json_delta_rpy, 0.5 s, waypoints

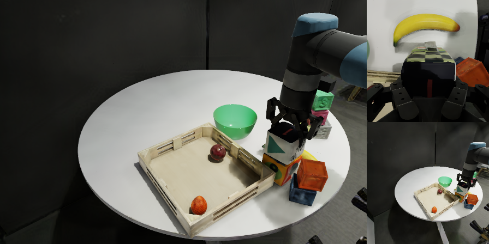R 473 20 140, 0 0 -100, -100 -5 0, 62. Camera 208 521 555, 69 -45 -57, -57 -82 -5

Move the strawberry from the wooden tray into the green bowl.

{"arm": {"position": {"x": -1.0, "y": 1.7, "z": 28.1}, "rotation": {"roll": 0.0, "pitch": 0.0, "yaw": -0.2}, "grip": 0.97}}
